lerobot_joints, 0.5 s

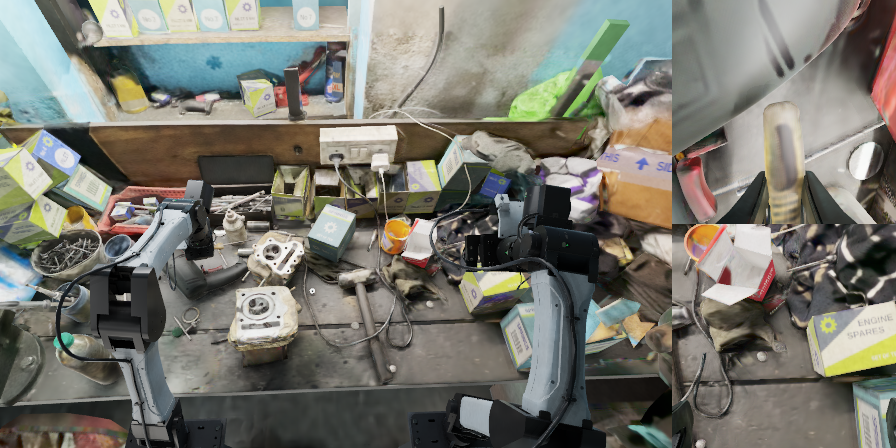R joints -13 77 98 -83 -7 -10, 276 -352 306, 49 1 -87, -1 -100 -1, 98. L joints -5 117 94 -55 -12 -107, 439 305 77, 22 19 -96, 95 20 25, 18. Camera -98 -24 965, 57 -3 -82, -3 -100 1
{"right_j1.pos": -12.8, "right_j2.pos": 76.7, "right_j3.pos": 97.9, "right_j4.pos": -83.0, "right_j5.pos": -6.7, "right_j6.pos": -10.3, "right_grip.pos": 100, "left_j1.pos": -5.4, "left_j2.pos": 117.1, "left_j3.pos": 93.9, "left_j4.pos": -55.2, "left_j5.pos": -12.0, "left_j6.pos": -106.9, "left_grip.pos": 18}

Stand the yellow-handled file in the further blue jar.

{"right_j1.pos": -12.8, "right_j2.pos": 76.7, "right_j3.pos": 97.9, "right_j4.pos": -83.0, "right_j5.pos": -6.7, "right_j6.pos": -10.3, "right_grip.pos": 100, "left_j1.pos": -2.4, "left_j2.pos": 107.0, "left_j3.pos": 101.5, "left_j4.pos": -65.5, "left_j5.pos": -26.1, "left_j6.pos": -100.1, "left_grip.pos": 0}
